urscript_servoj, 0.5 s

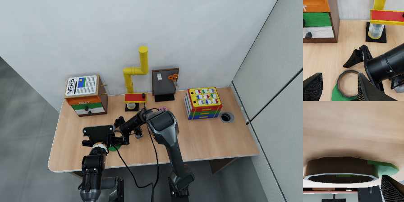R joints 23 119 -59 73 52 46, 260 156 21, -18 75 -64, -98 -22 1, 98. L joints -1 34 -28 3 40 -3, 206 162 193, 76 3 -65, 3 -100 0, 44. Camera -118 -34 916, 55 -2 -83, -7 -100 -2
servoj([0.3960, 2.0807, -1.0267, 1.2820, 0.9095, 0.8049]) # right
rq_move(4) # right
servoj([-0.0251, 0.5856, -0.4842, 0.0518, 0.6990, -0.0603]) # left
rq_move(142) # left

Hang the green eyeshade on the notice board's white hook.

servoj([0.3952, 2.0799, -1.0136, 1.2887, 0.8940, 0.7862]) # right
rq_move(140) # left
